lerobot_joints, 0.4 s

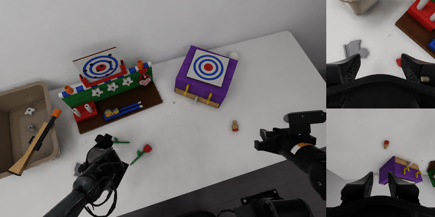R joints -13 41 -30 0 45 -1, 199 -342 199, 58 -14 -80, 21 98 -2, 30. L joints -38 106 -56 43 49 60, 320 174 77, 40 36 -84, 74 -67 6, 73. Camera 130 -7 767, 37 -11 -92, -30 -96 0
{"right_j1.pos": -12.8, "right_j2.pos": 41.4, "right_j3.pos": -29.8, "right_j4.pos": 0.1, "right_j5.pos": 45.0, "right_j6.pos": -0.7, "right_grip.pos": 30, "left_j1.pos": -38.2, "left_j2.pos": 105.9, "left_j3.pos": -55.8, "left_j4.pos": 43.3, "left_j5.pos": 49.2, "left_j6.pos": 59.7, "left_grip.pos": 73}

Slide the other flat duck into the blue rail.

{"right_j1.pos": -12.8, "right_j2.pos": 41.4, "right_j3.pos": -29.8, "right_j4.pos": 0.1, "right_j5.pos": 45.0, "right_j6.pos": -0.7, "right_grip.pos": 30, "left_j1.pos": -35.9, "left_j2.pos": 104.4, "left_j3.pos": -52.5, "left_j4.pos": 36.6, "left_j5.pos": 51.1, "left_j6.pos": 58.2, "left_grip.pos": 74}
